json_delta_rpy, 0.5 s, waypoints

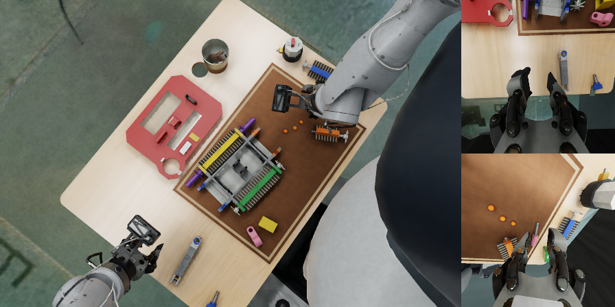R 251 -293 71, 27 -17 -95, 45 -85 28, 33. L 347 260 122, -1 -57 -82, -100 1 1, 30. Camera 224 105 1109, 10 -14 -98, -80 -60 0

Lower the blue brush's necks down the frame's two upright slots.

{"right": {"position": {"x": 6.0, "y": -56.9, "z": -4.1}, "rotation": {"roll": -2.6, "pitch": -2.2, "yaw": -11.5}}, "left": {"position": {"x": 0.4, "y": 0.1, "z": 0.4}}}
